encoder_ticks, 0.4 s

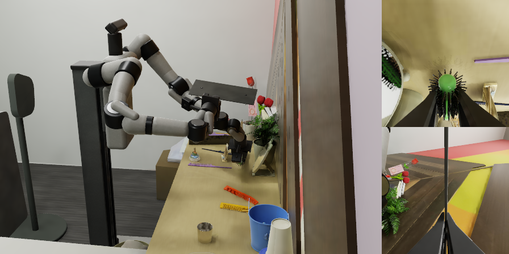R joints -14 64 -8 -98 -16 -76 4, 428 -197 395, 22 95 22, 8 -24 97, 2. L joints -36 -12 -49 -49 -75 37 -87, 536 13 47, 5 34 -94, -99 16 0, 23. Camera 497 -1751 841, -10 93 -34, 99 11 0
1889,2780,1961,936,1869,1182,2094,2,1637,1915,1492,1489,1196,2464,1058,23

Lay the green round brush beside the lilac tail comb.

1889,2780,1961,936,1869,1182,2094,0,1637,1909,1493,1497,1188,2474,1061,19
